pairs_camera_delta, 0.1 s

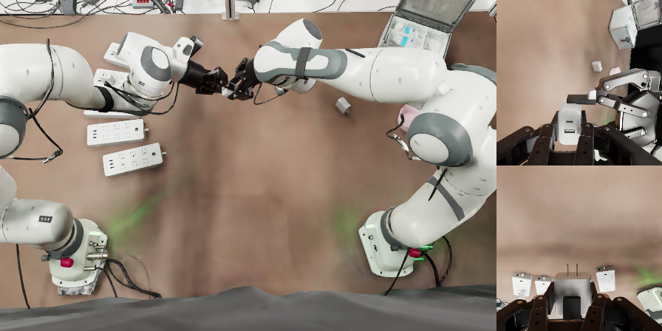R -53 -249 1114, -63 29 73, 4 94 -34, 49. L -66 -250 1110, 77 19 61, 64 -29 -71, 29. Camera 1210, 1 -34 -94

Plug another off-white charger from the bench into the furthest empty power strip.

R: rotation rx=+0.0 ry=-0.1 rz=+0.0 grip=-40 | L: position x=+0 y=+0 z=+0 rotation rx=+0.1 ry=-0.1 rz=+0.0 grip=-29
